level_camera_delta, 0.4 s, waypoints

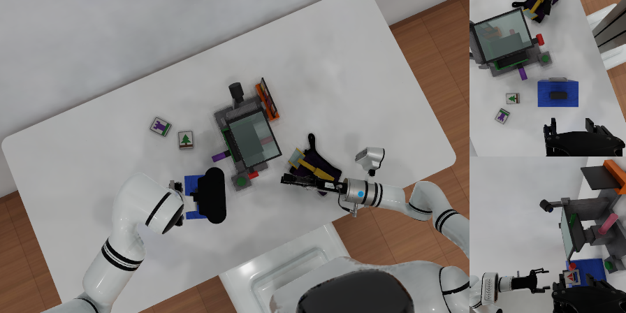R 136 934 54, -98 2 17, 1 100 -3, 45. L -120 872 -5, -4 100 0, 6 1 -100, 57. Camera 1087, 1 99 12, 100 -1 0

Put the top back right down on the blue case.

done
